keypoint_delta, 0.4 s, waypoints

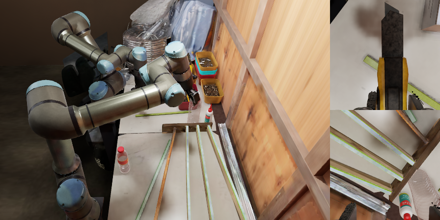R 124 737 815, 27 95 17, -56 2 83, 75. L -132 944 1062, 0 100 0, 77 0 63, 35. Camera 1115, 0 71 71, 100 -1 0

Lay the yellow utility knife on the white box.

R542524613491505515476503491 L520501602466499485534499516
